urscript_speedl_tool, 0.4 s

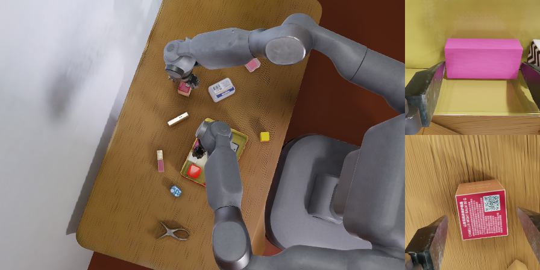R -65 1389 423, 0 100 0, 94 0 -34, 61. L -10 1423 204, -17 98 8, -41 0 -91, 64. Camera 1448, 0 99 17, 100 0 0

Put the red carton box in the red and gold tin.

speedl(in_tool([-0.002, 0.001, 0.025, 0.00, 0.00, -0.03]), a=5) # right
rq_move(153) # right
speedl(in_tool([-0.016, 0.021, -0.099, -0.01, 0.00, 0.00]), a=5) # left
rq_move(70) # left
